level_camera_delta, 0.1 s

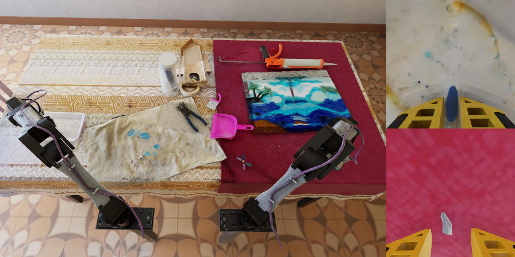R 522 927 397, -1 100 -1, -63 -1 -78, 31. L -646 941 527, -17 95 25, 83 0 56, 9. Camera 955, 1 87 50, 100 -1 0

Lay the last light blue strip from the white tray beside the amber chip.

R505491504502499497501 L502501499500500499491
